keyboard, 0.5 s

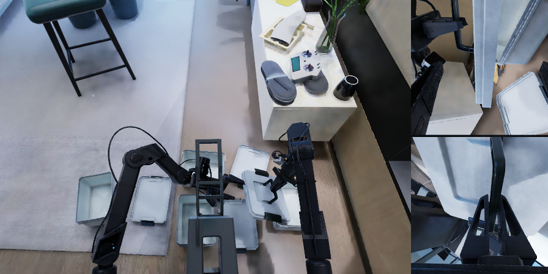R 265 985 366, -56 68 -47, 81 56 -17, 9. L 114 981 350, 93 34 -12, -36 88 -31, 92. Camera 1291, -1 85 53, 100 2 0

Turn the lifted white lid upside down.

R> x9 L> f1 w1
